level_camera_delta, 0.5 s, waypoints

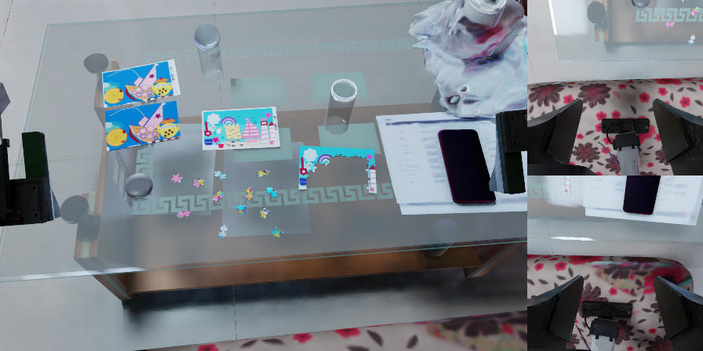R 357 546 300, -6 88 47, 99 1 11, 87. L -312 510 237, -2 88 48, 100 -2 7, 87. Camera 794, -1 87 49, 100 1 0

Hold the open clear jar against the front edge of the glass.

R370598626567482513500
